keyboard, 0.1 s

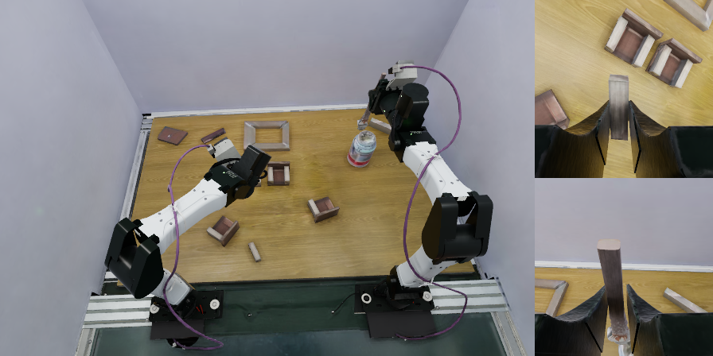R 301 647 703, -15 7 99, 99 7 14, 17. L -93 794 494, -19 67 71, 85 -25 46, 17. Camera 970, -2 85 53, 100 2 0

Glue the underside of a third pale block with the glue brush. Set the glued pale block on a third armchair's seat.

R> r2 x17 L> a6 f7 s5 k3 q3 x17
